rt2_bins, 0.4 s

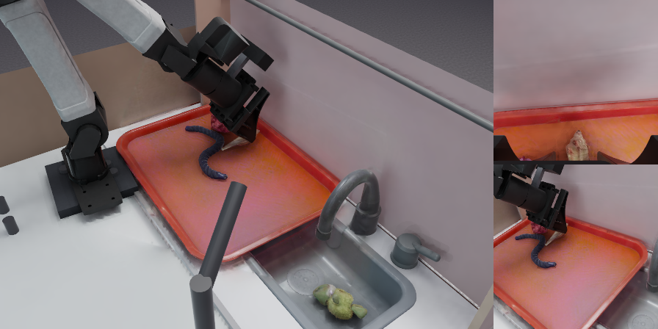R 304 -36 35, 69 2 -72, 3 -100 -1, 49. Camera -44 -704 557, 36 69 -63, 88 -47 0

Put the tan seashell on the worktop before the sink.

0 130 128 127 128 127 128 82
